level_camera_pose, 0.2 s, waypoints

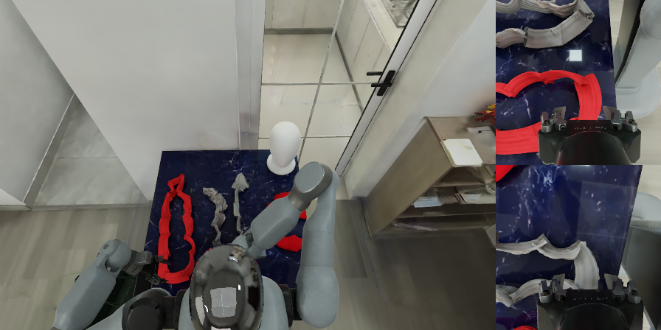R -49 1252 272, -13 99 -3, 15 -1 -99, 68. L -337 1240 259, 41 91 1, 5 -1 -100, 67. Camera 1344, 0 84 55, 100 0 0
R488813318487599497515499401068 L416810315541591501505499400067

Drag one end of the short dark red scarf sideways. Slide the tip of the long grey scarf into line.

R486804327488599499502499400068 L416801324535594502505501400067
